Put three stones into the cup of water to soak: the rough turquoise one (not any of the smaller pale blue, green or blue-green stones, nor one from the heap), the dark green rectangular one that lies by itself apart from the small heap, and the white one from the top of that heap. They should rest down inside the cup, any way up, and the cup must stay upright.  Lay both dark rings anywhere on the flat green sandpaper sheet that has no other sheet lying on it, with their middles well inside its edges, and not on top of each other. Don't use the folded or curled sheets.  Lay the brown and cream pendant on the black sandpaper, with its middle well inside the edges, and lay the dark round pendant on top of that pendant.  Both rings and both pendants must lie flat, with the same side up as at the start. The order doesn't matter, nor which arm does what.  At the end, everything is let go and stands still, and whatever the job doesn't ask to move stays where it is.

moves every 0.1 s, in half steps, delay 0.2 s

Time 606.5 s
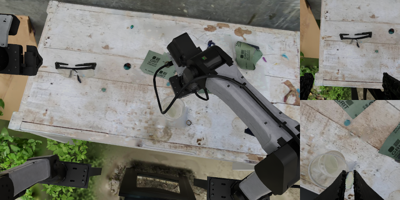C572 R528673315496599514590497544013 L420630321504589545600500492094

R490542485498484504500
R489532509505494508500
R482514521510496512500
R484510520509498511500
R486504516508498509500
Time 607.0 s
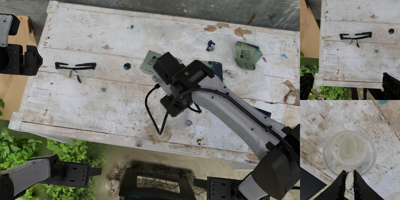C572 R525680304499600503579498562013 L420630321504589545600500492094

R488504515508498509500
R490504514506500510500
R490504514505500508500
R489502512505500508500
R489500512505500508500
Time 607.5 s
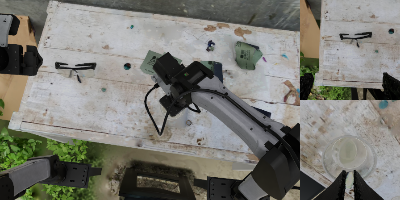C572 R524681305498600505578498562013 L420630321504589545600500492094

R490500514505500508500
R490500514505500508500
R489500512507500507500
R489500512507500507500
R490500514507500507500
R491500515505500508500
R488520518506500510500
R484538520508500512500
R485556517508500512500
R483564518508500512500
R482556521508500512500
R482546524510500512500
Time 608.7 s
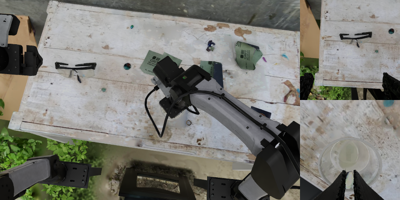C572 R524685304497600505578499562013 L420630321504589545600500492094

R482534524510500512500
R482528521509500511500
R484524520509500511500
R486522516506500510500
R490512511507500507500
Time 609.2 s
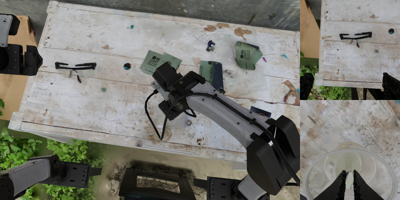C572 R523694305497600505578499562013 L420630321504589545600500492094

R493504507505500504500
R494502506505500504514
R497502509505500504508
R495502510506500506500
R495502510506500506500
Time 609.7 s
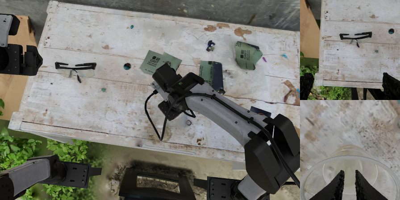C572 R523695305496600505578499562020 L420630321504589545600500492094

R495502510506500506500
R495502510506500506500
R495502510506500506500
R495500510505500504500
R494498509505500504500
